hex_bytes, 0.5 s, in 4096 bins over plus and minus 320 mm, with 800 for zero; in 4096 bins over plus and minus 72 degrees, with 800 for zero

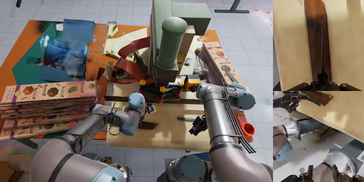R 308 847 291, -61 60 -51, 67 74 7, 41. L 31 985 404, 8 100 5, 19 -6 98, 6. Camera 1043, 1 84 54, 100 -1 0

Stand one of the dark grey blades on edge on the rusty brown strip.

7FF80280280080080088F8077FB8018057FD7F8FFF
